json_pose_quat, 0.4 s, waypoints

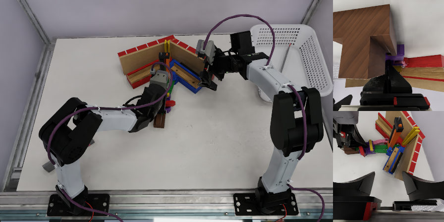R 435 -119 134, 34 77 -54, 94 -27 21, 88. L 383 35 39, 82 -24 -52, 28 96 -1, 0. Camera -177 -14 929, 50 3 -87, 0 -100 -3
{"right": {"position": [0.435, -0.119, 0.134], "rotation": [0.212, -0.669, -0.566, -0.433], "gripper": 0.088}, "left": {"position": [0.383, 0.035, 0.039], "rotation": [0.482, 0.119, 0.865, -0.072], "gripper": 0.000}}

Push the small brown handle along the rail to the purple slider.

{"right": {"position": [0.434, -0.117, 0.134], "rotation": [0.215, -0.668, -0.567, -0.432]}, "left": {"position": [0.393, 0.034, 0.029], "rotation": [0.474, 0.116, 0.869, -0.075]}}
